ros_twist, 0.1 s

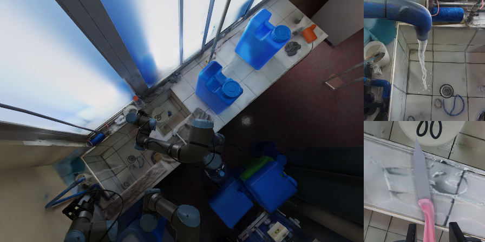R 582 -75 109, 0 0 -100, -95 -30 0, 35. L 370 376 426, 47 2 -88, 2 -100 -1, 88. Camera 216 -193 1378, 14 -12 -98, -67 -75 0

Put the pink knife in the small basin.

right_twist: {linear: {x: -0.002, y: 0.027, z: 0.010}, angular: {x: -0.01, y: 0.03, z: 0.05}}
right_gripper: {position: 0.035}
left_twist: {linear: {x: 0.000, y: 0.000, z: 0.000}, angular: {x: 0.00, y: 0.00, z: 0.00}}
left_gripper: {position: 0.088}
